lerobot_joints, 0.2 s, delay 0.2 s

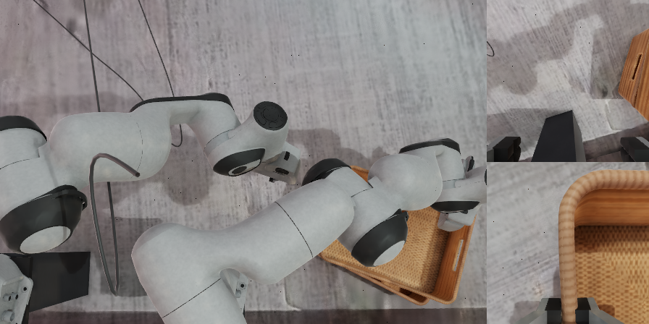R joints -58 91 -23 -54 33 141 71, 211 -919 245, -4 -2 -100, -94 34 3, 8. L joints -52 61 -16 -81 5 130 0, 264 -368 414, -24 8 -97, -34 -94 1, 76. Camera 76 -334 1514, 19 0 -98, -1 -100 0
{"right_j1.pos": -57.8, "right_j2.pos": 91.4, "right_j3.pos": -22.7, "right_j4.pos": -54.5, "right_j5.pos": 33.1, "right_j6.pos": 140.8, "right_j7.pos": 70.9, "right_grip.pos": 10, "left_j1.pos": -52.5, "left_j2.pos": 61.1, "left_j3.pos": -15.7, "left_j4.pos": -81.0, "left_j5.pos": 5.3, "left_j6.pos": 130.3, "left_j7.pos": -0.2, "left_grip.pos": 97}

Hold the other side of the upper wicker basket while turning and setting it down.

{"right_j1.pos": -57.8, "right_j2.pos": 91.4, "right_j3.pos": -22.8, "right_j4.pos": -54.4, "right_j5.pos": 33.2, "right_j6.pos": 140.8, "right_j7.pos": 71.3, "right_grip.pos": 41, "left_j1.pos": -52.5, "left_j2.pos": 61.1, "left_j3.pos": -15.7, "left_j4.pos": -81.0, "left_j5.pos": 5.3, "left_j6.pos": 130.3, "left_j7.pos": -0.2, "left_grip.pos": 100}
